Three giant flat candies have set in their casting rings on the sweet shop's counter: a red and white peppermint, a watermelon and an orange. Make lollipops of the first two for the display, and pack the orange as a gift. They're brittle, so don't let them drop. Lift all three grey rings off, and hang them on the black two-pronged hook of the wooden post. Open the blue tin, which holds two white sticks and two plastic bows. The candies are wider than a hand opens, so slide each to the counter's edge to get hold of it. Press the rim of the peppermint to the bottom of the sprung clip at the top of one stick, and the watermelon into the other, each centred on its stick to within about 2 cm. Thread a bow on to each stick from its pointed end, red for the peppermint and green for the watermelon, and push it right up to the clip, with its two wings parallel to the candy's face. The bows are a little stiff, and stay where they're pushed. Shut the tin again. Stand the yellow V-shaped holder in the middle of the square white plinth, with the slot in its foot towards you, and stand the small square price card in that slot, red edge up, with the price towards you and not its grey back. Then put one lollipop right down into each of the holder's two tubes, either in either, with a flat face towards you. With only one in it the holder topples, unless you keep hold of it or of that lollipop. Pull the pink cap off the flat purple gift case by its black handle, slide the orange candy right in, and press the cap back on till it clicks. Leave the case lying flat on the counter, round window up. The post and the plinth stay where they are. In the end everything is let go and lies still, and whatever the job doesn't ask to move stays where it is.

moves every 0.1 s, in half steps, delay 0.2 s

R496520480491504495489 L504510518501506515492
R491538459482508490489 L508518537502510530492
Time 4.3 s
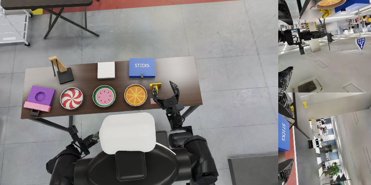C573 R523775353471494595594516530094e560752211 L461772286582481554492403477094e430748189

R483548445480508491480e531474464 L510514544505512535485
R484546444481506493483e543476473 L512514540503512533488e451512532
R483536456487502494489 L508510530503510522492e449504520
R483536456487504494484 L507510528503510522489
R487544451484506492488e528482486 L510516533501510528492
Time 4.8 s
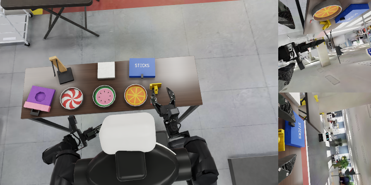C573 R522784343477509597597512522076e564747205 L463777294588502547515404476080e424751195

R487538457485504495491e541484497 L507506530503510522494
R483536458486502493489 L507510534504510525489e457506538
R483540452484506492492 L509520541503512535491e451506551
R483540452483506494492e514488490 L510518544502514537485
R487534459485506495495e523492502 L513514547505514535489
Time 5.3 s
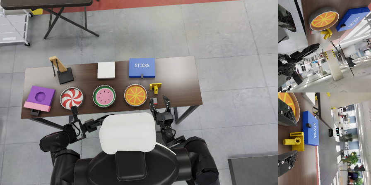C573 R519795332483523596598507516060e569744201 L464782302589523540535410474068e416753204

R488526468487504494500 L512514551505514535485
R486522472487504494500 L511514548505516535489e452498583
R493516478489504494500 L511514548505516535485
R493512483491504497500e516500508 L510518546502514537489
R494512485491504497500e521502514 L511516546502514537485
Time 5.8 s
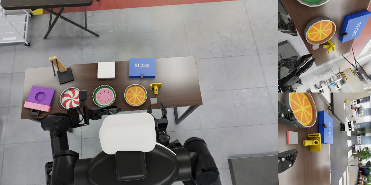C573 R517803323490536593599502510054e570742199 L467787314581551530559427466048e408755223

R489510488491502495500 L510518544503516535489
R494502494 L512518544503516535492
R496498499 L512518544502514537500e482464602
Re515502512 L511518546500514536500e492462603
Re518502515 L510520546500516536500
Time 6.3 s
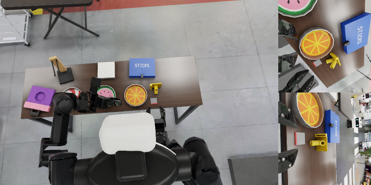C573 R516806320494542590600500507054e571742200 L469793325562575523575450457032e400749247

L511518546502516537500
L514516545503514535500
L510508527502508520500
L509506524500508517500e506464551
L503514528500508523500e509456558
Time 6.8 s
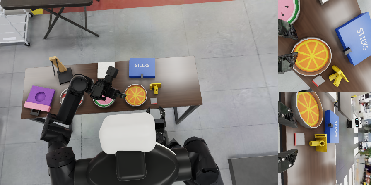C573 R516805320494542590600500507054e573742202 L471798336538591518582476448031e403740270

Re513500511 L503510528502510524500
Re515500512 L503506516502506513500
L504504514501504511500
L499508515500504513500e505466534
L507504515500506513500e502460537
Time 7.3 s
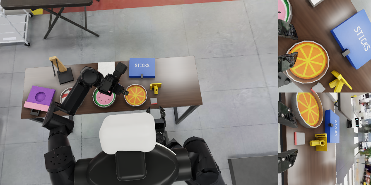C573 R516805320494542590600499507054e575743203 L472800341526595517581488443031e407734280

L497506514502506513500
L499506515502504511500
L502506513501504511500
L502504511501502509500e505466527
L502500507e493470519
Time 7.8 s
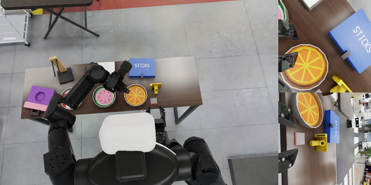C573 R516805320494542590600500507054e575743203 L472802345516597516580497440031e410727287

L491500501
hold
hold
hold
hold
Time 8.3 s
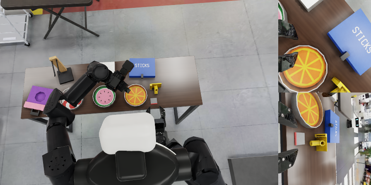C573 R516805320494542590600500507054e575743203 L472802346513598516579500439031e410724290

R500504506 L501506503
R500508513 L504512506
R499510516 L506516508e504480514
R500510519 L506514506e503474516
R501508515500498500500 L496510505
R501510515 L497514503499502502500
R502514513 L501516504
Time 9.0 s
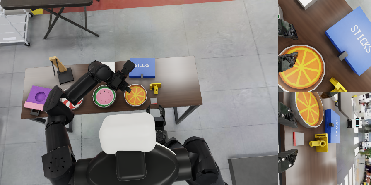C573 R516807323494543590600500507054e574744205 L474804347514598517579499439031e410721291

R501514515 L505514504e505486510
R500510513 L503512503e501482511
R500510513e504508518 L497512503
R500510513e506506519 L495516502
R499506508 L499512502
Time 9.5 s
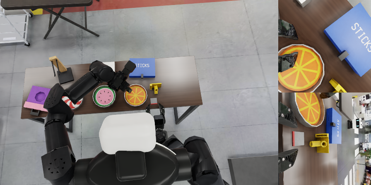C573 R516811326493543590600500508054e573746208 L475808348513598516579500438031e411719293

R497506508 L502512501
R497510508 L504516501
R498506506 L503512499
R498506506 L501506496e502490507
R497506508 Le500488506
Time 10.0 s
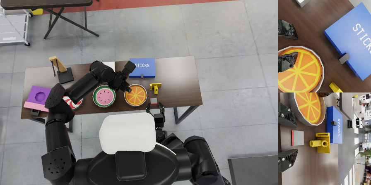C573 R516813328493542590600499508054e573748211 L474811349513598517579500439031e411719293

R498504506501500503460 L496500501499500502469
R499500502501500503460 L500500500500500500469
R500502500500500500460e506500506 L500500500500500500478
R501502498498500499462 L502500501500500500495
R499502497498498499462
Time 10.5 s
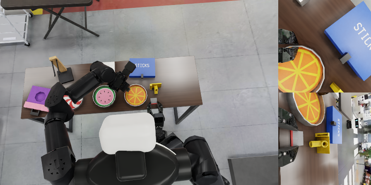C573 R516813329493542591600500508039e573748212 L474811349513598516579500439004e411718294

R499502497500500500462
hold
hold
hold
hold
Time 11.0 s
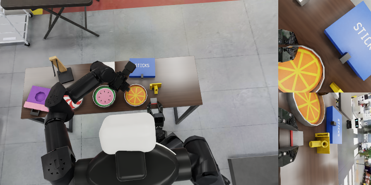C573 R516813329493542591600500508039e574748212 L474811349513598516579500439003e411718294

hold
R520480496 L510500489
R541458493 L522498480
R543450498 L525500477
R540446499 L533500471
R546442495 L540498465
R541446497 L542500464
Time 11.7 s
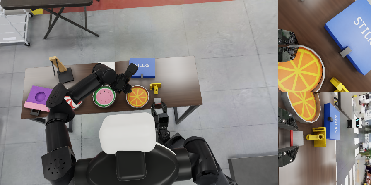C573 R522807328493543590600500508039e581743210 L477811346512598517579501439003e412719293

R541446497 L540500465
R546442495 L540500465
R543446498 L540500465
R521470501 L536500468
R506486502 L535498468
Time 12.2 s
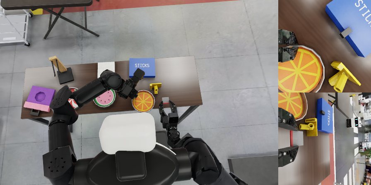C573 R533795326493543590600500508039e591734207 L487811338512598517579501439003e415723292

R501492503 L523496476
R501492504 L510492491
R501492504 L499478502
R501492504 L499466502
R501494504 L501472504
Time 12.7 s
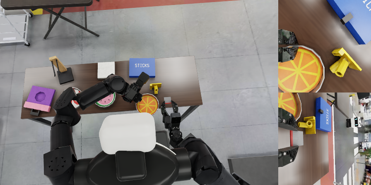C573 R535793325493543590600500508039e593732207 L492810333512598516579500439003e417725291

R501496503 L499476504
L499476502
L501476504
L499480502
L499482502
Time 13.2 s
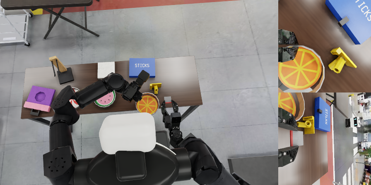C573 R535793326493542590600500508039e593732207 L492804333512598516579500439003e416723292

L499482504
L499482504e495484509
L499484504e493484508
L499492502
hold
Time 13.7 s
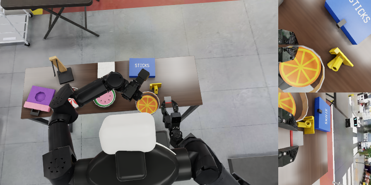C573 R535793326493542590600500508039e593732207 L492800333513598516579500439003e414721292

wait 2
R488502504499488489490 L472488503515496501498
R478504507501478479490 L441480505528494504498
R482502509503482484490 L449488499520496503498
R481504506503484486490 L456486498519496500498
R480508504502482482490 L444476504527494503498
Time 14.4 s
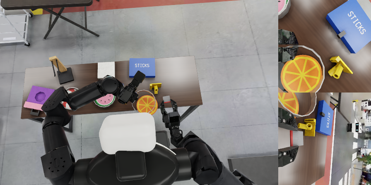C573 R533793327489542590598491516039e596731210 L485798334510596528581508441003e406722289

R481506506503482484490 L441482501522494503498
R481504506504482482490 L447480501523496502498
R481506506505480479490 L437476504528494504498
R479504505503482484490 L442482501525494502498
R481506506503484484490 L446482498523494502498
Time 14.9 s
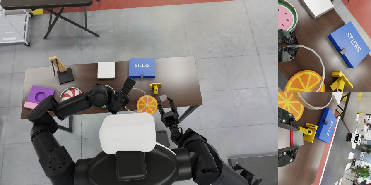C573 R528794328481541589592475531039e600731216 L471792335506587548583523449003e392723279

R478506507505482479490 L437476499527494503498
R481504506504484482490 L443480499522496503498
R479502505506482483490 L444484497522496503498
R478504507507480479490 L437480499527494503498
R481506506506484483490 L441486492520494503498
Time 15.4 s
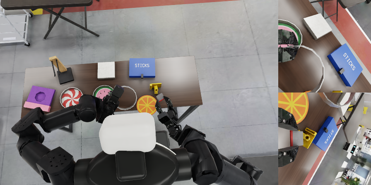C573 R524795330474541587580459543039e602732223 L456787336501574567584535460003e379722266

R481506506506486483490 L443486493522494503498
R481508506507482479490 L437482497527494503498
R483506507507484481490 L443490493520496503498
R483506507507486481490 L443488493522496503498
R479506505507484479490 L436484497526494505498
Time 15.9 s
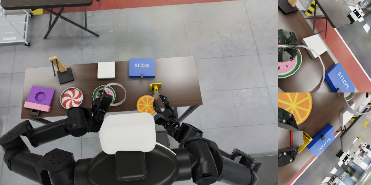C573 R519795332468540586564443551039e603732230 L441781337496556582585545474003e369718252

R482504504508486482490 L439492492520494505498
R483504507508486482490 L441492494520494503498e487488453
R479508505507484479490 L433488498526494505498e489488454
R483506507508486482490 L436492497521494505498
R483506505508486482490 L437492497521494505498
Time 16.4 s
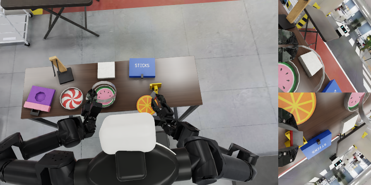C573 R514796333464540584546429553039e603733236 L426776337491536593585551489003e364713240

R482508504510486478490 L430488499526492505498
R483506507508488482490 L437496497521494505498
R481508506508488482490 L438496495521494505498
R480506508512486477490 L430490499526494505498
R480506504508488482490 L437496497521494505498
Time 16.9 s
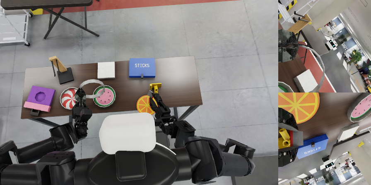C573 R510797335460539583525418551039e602735242 L410772338485514598584554505003e363711234

R482506504508488482490 L439496500521494505498
R480506508512488477490 L436492501526494505498
R481508506509490480490 L439496500521494505498
R480508504508490482490 L440496502516496503498e508520488
R481506506512488479490 L432492506514496503498e507516486
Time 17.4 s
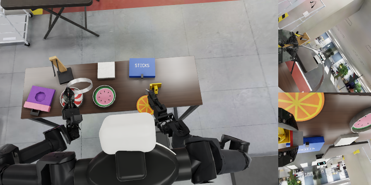C573 R506798337458539582503410544039e600737247 L394769338479492597582553522003e364714234

R482506504509490480490 L434496502511496504498
R481506506509492480490 L439498506506498502498
R478506507512490479490 L435500511
R481508506511490481490 L433498511
R483508507512492477490 L438502525
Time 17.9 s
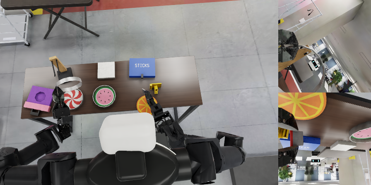C573 R501798339458538582482408534039e596740252 L379768339477483596581552528003e365717232

R478508507514492473490 L445508542
R480508504508492482490 L460504535
R481508506512494479490 L472502543
R478506509515492469490e472518514 L476504562
R482508504508494482490 L484496545
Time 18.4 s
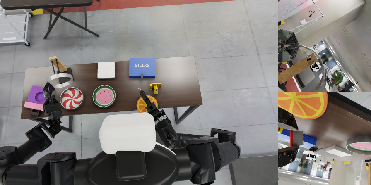C573 R497799341460538584462410522039e591743257 L366770346477483596580552528003e367719235

R487508508509496480490 L483496543e517526512
R480508510515494469490 L479504554e525534519
R471508509516494467490 L475504555
R473510510514496465490 L477500549
R471510511514496465490 L482498538
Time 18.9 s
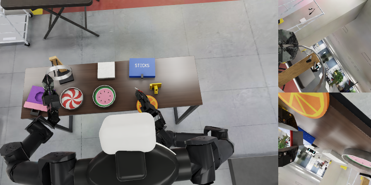C573 R493800342464537586442419510039e586746260 L362772358478483596581552528003e371726239

R473510512514496465490 L486500527
R475510512512498464490 L490502522
R475508512511500463490 L490502522
R473508512511502463490 L492504516
R473508512511502463490 L494506511
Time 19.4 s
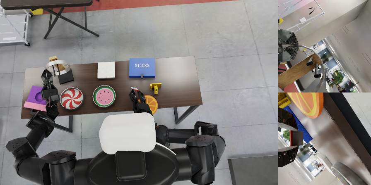C573 R486802345475536590417445499039e575749266 L359773367477483596580552528003e376731245

R471512511509502463490 L494508506
R473512512507504462490 L494508506
R475512510507506462490e444510510 L494504504
R478512509506506464490e442508508 L497498503
R487512506501506479490 L495494502
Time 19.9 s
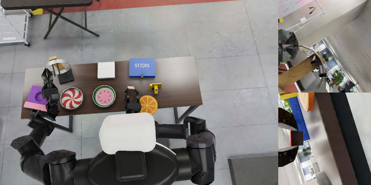C573 R480805348491535593403477499039e563751271 L358776369477483596580552528003e380734248

R492510506501504485490 L496496501
R497514503500504483490 L497496501
R493514502500504483490 L497496501
R493510502502502488490
R496510501
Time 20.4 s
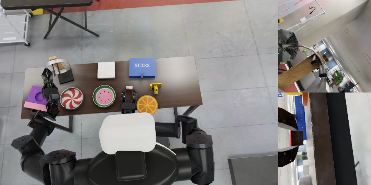C573 R478808349502535594400496504039e554753273 L358776370477483596580552529003e380734248

R500514500
R498516499
R497512497
R497506497
R497504497
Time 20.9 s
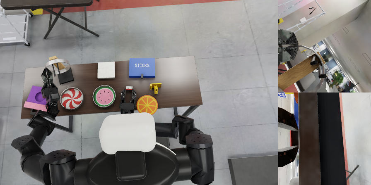C573 R478811349504534594400500504039e551753272 L358775370477482596580552529003e380734248

R497504497
R497504497
R497504497
R499504497
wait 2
R501502498498500499518 L500500500500500500524
R501502498498500499518 L500500500500500500524
R501502498500500500516 L500500500500500500520
R499496502502500501508 L500502500500500500509
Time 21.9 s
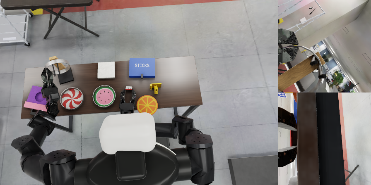C573 R477811349504534594400500504043e550753272 L358775370477482596580552529011e380734249

hold
hold
hold
hold
R498478487 L508502477498500499500
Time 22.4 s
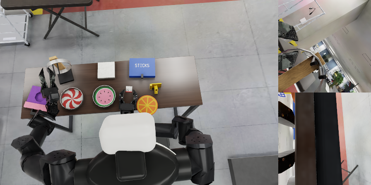C573 R477812349504534594400500504055e550753272 L358775370477482596580552529026e379733248

R499458472 L516502455496500499500
R497464478500504517500 L517512451479502495500
R498480489500510532500 L518518462465502490500
R507494492500514536493 L516510467464502488500
R508494494500514536493 L519518469463504485500
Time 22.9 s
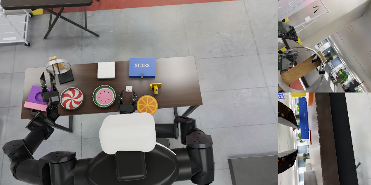C573 R477805345504534594400496505055e553753272 L359776364476489596581552526026e373728242

R511498498498514535490 L517522468462504487500
R513498500498514535493 L512520470462502487500
R515502501500514536491 L514518473464500488500
R514504503500514536493 L512516477466500488500
R516506503498516535491 L514516479466502488500
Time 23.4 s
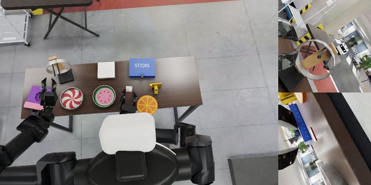C573 R478803345503535594409463517046e552755265 L362781356478525594587548508026e361707233

R515506505498516535494 L511516481464502488500
R513506505501514534492 L511516481464500488500
R513506505501514534494 L510512482466500488500
R513508505498514535491 L510514482466500488500
R513506506498514535493 L508514484468500489500
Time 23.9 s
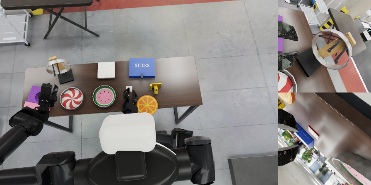C573 R481803346503535594431433527035e548758258 L365789348483561577593537491026e359696232

R513504505500514536491 L511514487469500487500
R511502504500514536494 L509516486467500486500
R511504504500516536492 L508514488466500488500
R511502506500516536494 L508516488466500488500
R511502506500514536492 L510516489467500486500
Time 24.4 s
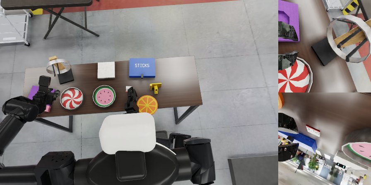C573 R484805348502536593460415534025e545759253 L367796342492585553596521480026e360697237

R513502506500514536494 L508514488468500489500e521542556
R513502505500514536491 L506510494475500491500e521534550
R513504505500514538493 L510510495482498492500
R515506505498516537493 L504510489481498493500
R514504507498516535495 L504510489481500493500
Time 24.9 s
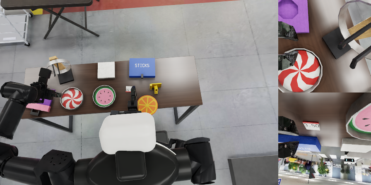C573 R486805350501535594494407535015e543759246 L370800337501596527597505476026e364705250

R514504507500516536495 L501506496491500497500
R517506506500516536500e510500484
R517506506500514536493e515500493 L499502497
R515496512503514535495 L499502497
R518502510500514536500 L499502497
